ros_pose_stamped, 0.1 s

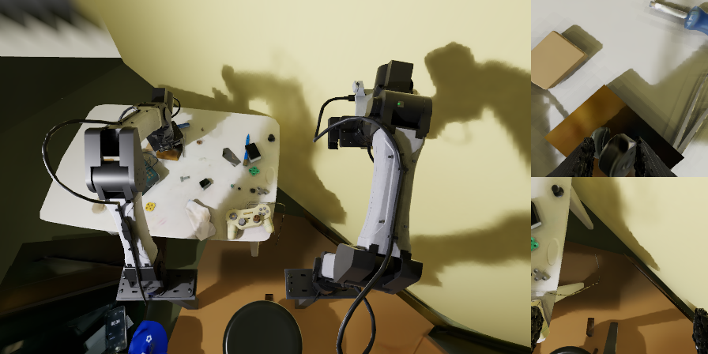R 278 -265 312, 47 3 -88, 1 -100 -3, 94. L 451 265 39, 27 19 -95, 57 -83 0, 27. Camera -137 -45 862, 49 -3 -87, -1 -100 3
right_pose: {position: {x: 0.2779, y: -0.2647, z: 0.3120}, orientation: {x: -0.970, y: -0.002, z: -0.241, w: 0.015}}
right_gripper: {position: 0.0940}
left_pose: {position: {x: 0.4506, y: 0.2651, z: 0.0386}, orientation: {x: -0.942, y: -0.291, z: -0.157, w: 0.051}}
left_gripper: {position: 0.0274}

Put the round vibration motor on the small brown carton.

right_pose: {position: {x: 0.2779, y: -0.2647, z: 0.3121}, orientation: {x: -0.970, y: -0.002, z: -0.241, w: 0.015}}
left_pose: {position: {x: 0.4506, y: 0.2649, z: 0.0386}, orientation: {x: -0.942, y: -0.291, z: -0.157, w: 0.051}}
left_gripper: {position: 0.0261}
